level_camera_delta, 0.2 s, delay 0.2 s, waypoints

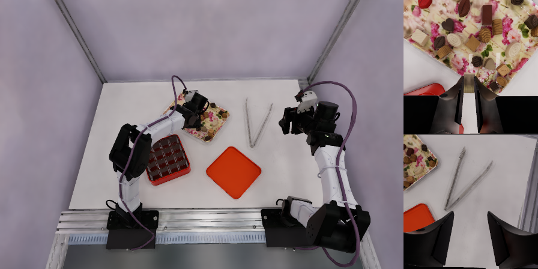R 327 746 491, -23 51 83, 96 0 27, 61. L -56 877 567, 0 79 61, 100 -2 2, 19. Camera 966, -2 87 50, 100 2 0

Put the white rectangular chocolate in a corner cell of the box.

R500501499500500499499 L412493437501461496488
